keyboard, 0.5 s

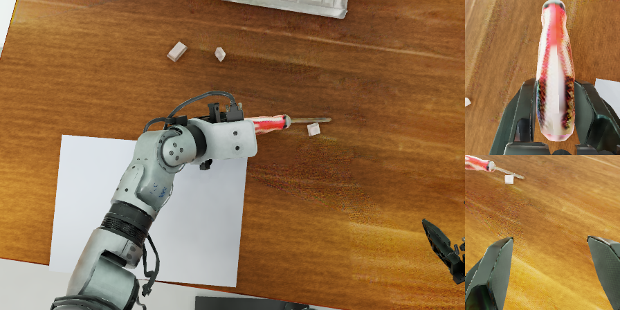R 277 721 87, -34 58 74, 92 7 38, 57. L 7 830 236, 61 69 38, 12 39 -91, 25. Camera 855, 0 97 23, 100 0 0

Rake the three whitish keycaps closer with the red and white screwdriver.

L> a30 r38 w35 i2 q7 j1 x25
